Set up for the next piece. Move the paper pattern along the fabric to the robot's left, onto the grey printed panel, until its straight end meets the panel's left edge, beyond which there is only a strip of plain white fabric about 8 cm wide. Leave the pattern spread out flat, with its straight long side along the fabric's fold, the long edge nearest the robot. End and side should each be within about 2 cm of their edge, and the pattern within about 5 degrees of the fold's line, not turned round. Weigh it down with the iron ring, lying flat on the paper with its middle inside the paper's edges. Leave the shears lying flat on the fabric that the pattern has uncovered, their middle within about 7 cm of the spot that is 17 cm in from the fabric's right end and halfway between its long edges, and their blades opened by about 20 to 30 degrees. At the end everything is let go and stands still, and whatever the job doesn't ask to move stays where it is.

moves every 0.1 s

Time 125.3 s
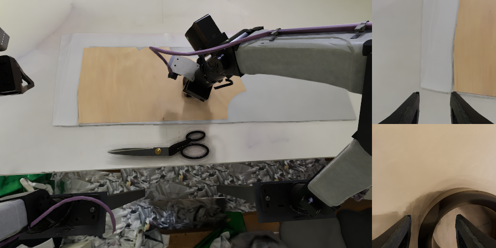C573 R511635319465593514532498595041 L413602303495594534599500516028

R506508493496500497500
R505507493496500497500
R504487494497500498500
R502466495
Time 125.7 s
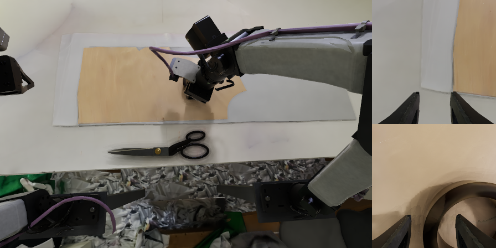C573 R512635317468594511532500595041 L413602303495594534599500516028

R501465482499495495500
R501469469500491492500
R503484468499491492500
R507498464498490488500
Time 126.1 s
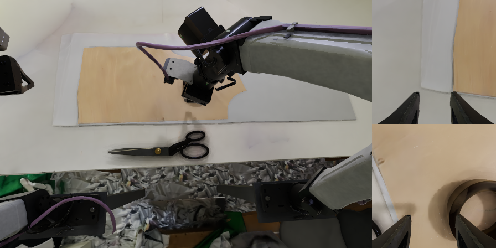C573 R510626309470595507525500597041 L413602303495594534599500516028

R511504463499490486500
R511504465500490487500
R511503460500488487495
R513503459500488486495
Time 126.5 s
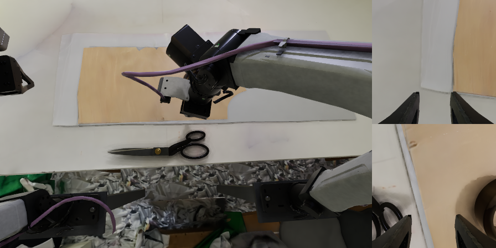C573 R510626298480598503514500599039 L413602303495594534599500516028

R513504464500490487500
R513504465500490487500
R514504470501491488500
R514503473501492489500
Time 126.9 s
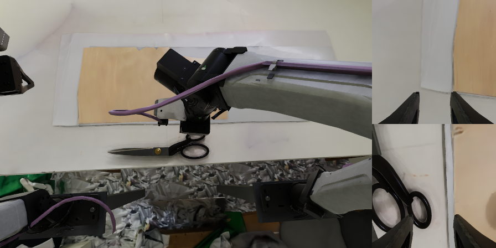C573 R511627287490599500503500600038 L413602303495594534599500516028

R513503476501493490500
R512502482501495492500
R511504487501497493500
R511506491501498494500
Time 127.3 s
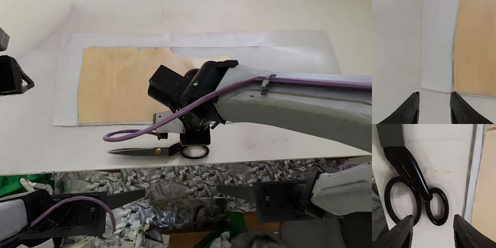C573 R511628281495600499496501600038 L413602303495594534599500516028

R510507493501499495500
R510509493501499495500
R509510493501499495500
R508511493501499495500
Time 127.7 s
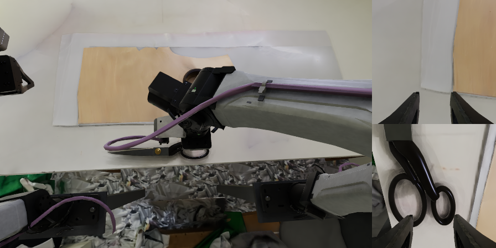C573 R512629279497600499494501600038 L413602303495594534599500516028

R507509496502500496500
R506508498502500497500
R506507500502501497500
R506506500501500497500
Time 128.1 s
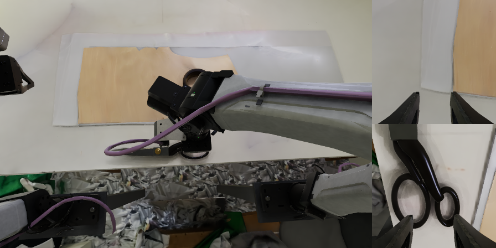C573 R513630278498600499494501600038 L413602303495594534599500516028

R506506500501500497500
R506506500501500497500
R505506500
R503504500
R501503500
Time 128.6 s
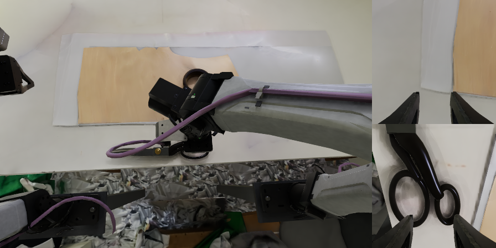C573 R514631278500600500494500600037 L413602303495594534599500516028

R501503499
R501502499
hold
hold
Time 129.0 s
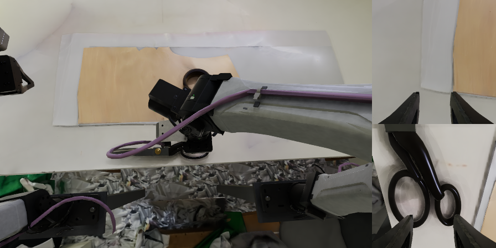C573 R514631278500600500494500600037 L413602303495594534599500516028

hold
R501506498
R503512497
R503516497
R501516499
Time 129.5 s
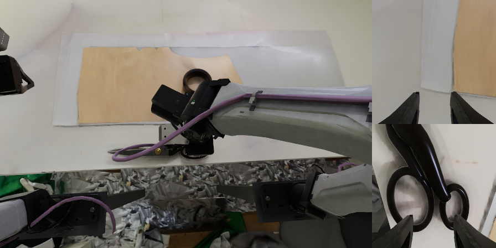C573 R516635277502600499494501600037 L413602303495594534599500516028

R497509501
R495507502
R496507502
R497508501
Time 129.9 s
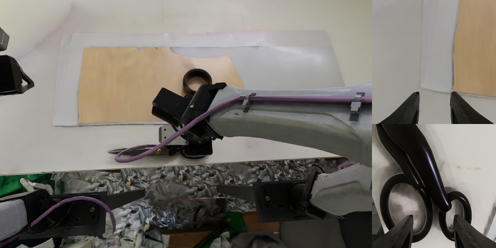C573 R515638277501600500494500600037 L413602303495594534599500516028

R499509500
R498509500
R498509501
R498506501
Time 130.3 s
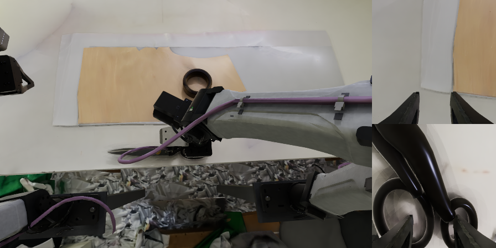C573 R515641277501600500494501600037 L413602303495594534599500516028

R498503501
R498503501
R498503501
R499503501
R499503500
R499503500
R499503500
R499503501
R500503501
R500502501
hold
R500502501500500500463
R499502501500500500463
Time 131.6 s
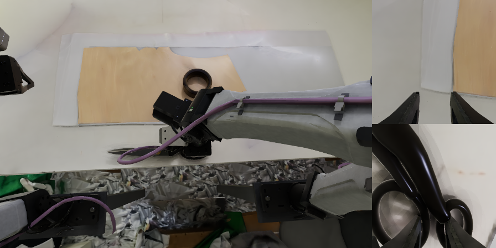C573 R515641277501600501494499600022 L413602303495594534599500516028

R500502499499500500480
R500502499499500500480
R500502499499500500480
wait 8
R500478499
R500454499
R510442504499502500490
R515434511501504503490
